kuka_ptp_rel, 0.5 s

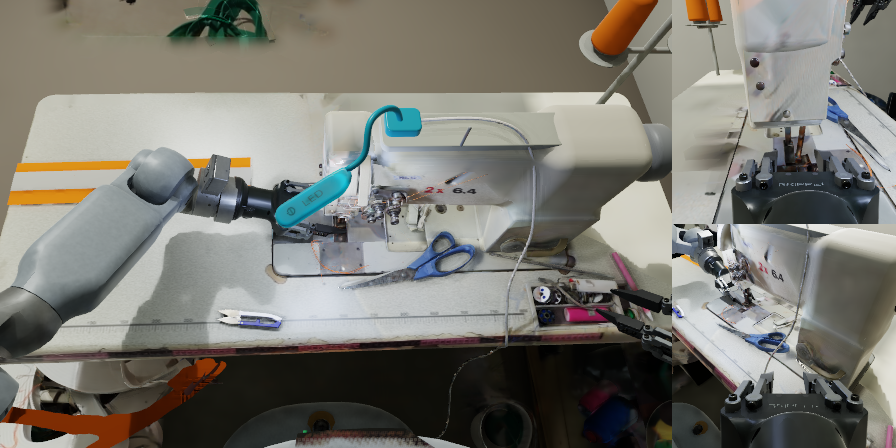R joints -127 57 83 118 24 -12 -66, 241 -375 167, 58 53 -62, 67 -74 0, 36. L joints 40 -60 17 -63 -23 -12 64, 440 -33 28, -5 -94 -34, -100 6 -1, 46. Camera 99 26 756, 41 -6 -91, -5 -100 5

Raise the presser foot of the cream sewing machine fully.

R: GRIP(36.3)
L: PTP_REL {A1 1.85, A2 3.89, A3 -1.42, A4 -3.77, A5 -1.68, A6 0.63, A7 0.22}
L: GRIP(50.8)
